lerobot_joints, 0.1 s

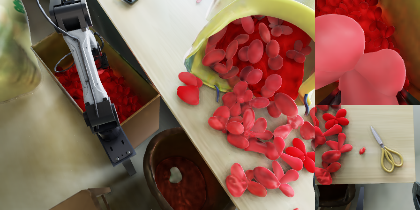R joints -12 76 98 -84 -6 -11, 273 -270 313, 47 1 -88, 1 -100 0, 98. L joints 76 143 59 14 0 0, 91 616 -182, 7 33 -94, 97 -23 -1, 48. Camera 6 -60 753, 22 36 -91, 86 -51 0
{"right_j1.pos": -11.9, "right_j2.pos": 76.3, "right_j3.pos": 97.6, "right_j4.pos": -83.9, "right_j5.pos": -6.0, "right_j6.pos": -11.3, "right_grip.pos": 100, "left_j1.pos": 76.4, "left_j2.pos": 143.2, "left_j3.pos": 58.8, "left_j4.pos": 14.0, "left_j5.pos": -0.4, "left_j6.pos": -0.3, "left_grip.pos": 49}

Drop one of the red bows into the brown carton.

{"right_j1.pos": -11.9, "right_j2.pos": 76.3, "right_j3.pos": 97.6, "right_j4.pos": -83.9, "right_j5.pos": -6.0, "right_j6.pos": -11.3, "right_grip.pos": 100, "left_j1.pos": 76.5, "left_j2.pos": 143.5, "left_j3.pos": 58.8, "left_j4.pos": 13.4, "left_j5.pos": 0.0, "left_j6.pos": 0.2, "left_grip.pos": 44}
